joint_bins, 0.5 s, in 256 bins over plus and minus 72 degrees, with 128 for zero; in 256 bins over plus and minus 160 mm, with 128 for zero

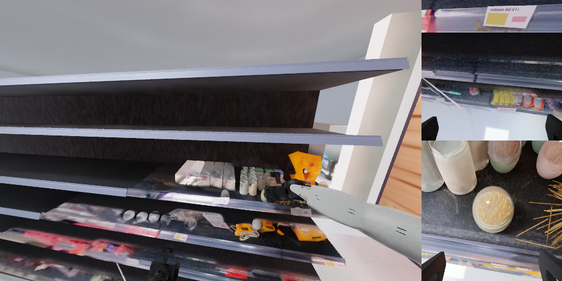R joints -68 -62 72 106 -111 -31 -52, 698 -280 91, 73 0 -68, 0 -100 0, 77. L joints -5 8 -1 -96 -1 41 -1, 597 285 -248, 77 9 -63, -1 -99 -16, 90. Torso joints -37. Base. Camera 138 60 526, 97 0 -23, 0 -100 0

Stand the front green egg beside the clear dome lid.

129 133 130 117 135 129 136 221 128 128 128 128 128 128 128 253 128 128 128 128
